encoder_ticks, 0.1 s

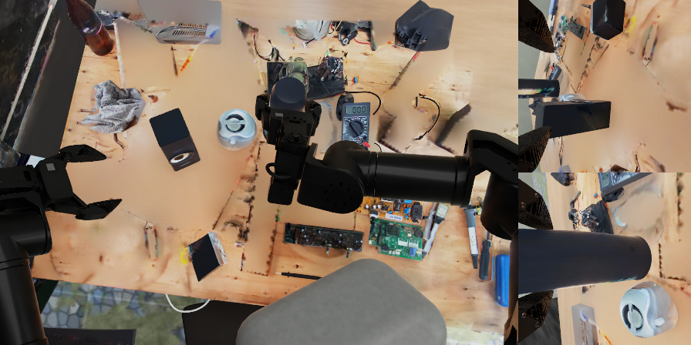R joints -56 -30 88 -98 80 11 78, 545 -87 195, 70 -15 -70, 30 95 9, 73. L joints -14 36 2 -83 170 -11 89, 444 289 192, 11 -70 -70, 98 21 -5, 92. Camera 164 49 1202, 23 -5 -97, -20 -98 0
1407,1710,3046,934,2955,2172,2930,73,1894,2454,2072,1107,3986,1926,3064,92

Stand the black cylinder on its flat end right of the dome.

1414,1711,3072,967,3002,2179,2909,49,1894,2454,2072,1107,3986,1926,3064,92
